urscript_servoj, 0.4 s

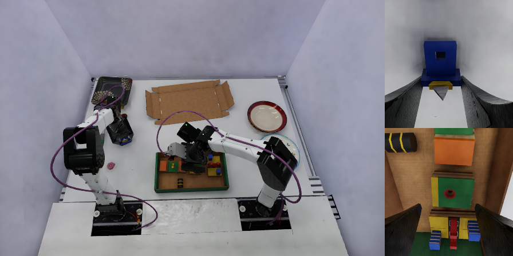R joints 53 99 71 -48 -14 -35, 184 -26 69, -5 32 -95, 100 0 -6, 73. L joints 2 107 71 -45 -4 -24, 336 318 24, 16 8 -98, 44 -90 0, 52. Camera -158 4 953, 51 -2 -86, -3 -100 1
servoj([0.9283, 1.7333, 1.2339, -0.8403, -0.2412, -0.6043]) # right
rq_move(53) # right
servoj([0.0299, 1.8629, 1.2359, -0.7843, -0.0755, -0.4109]) # left
rq_move(113) # left

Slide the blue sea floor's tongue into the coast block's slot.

servoj([0.9246, 1.6878, 1.2936, -0.9013, -0.2413, -0.6080]) # right
rq_move(54) # right
rq_move(225) # left
